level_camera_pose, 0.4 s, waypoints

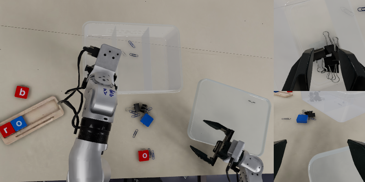R 355 645 -51, -84 20 51, 52 -1 85, 82. L 72 649 131, 17 85 50, 96 -1 -29, 33. Camera 700, 25 96 11, 97 -25 0
R589661237416520551552499585082 L518662283517585550596499471033

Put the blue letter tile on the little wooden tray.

L518647276518579559596500471032
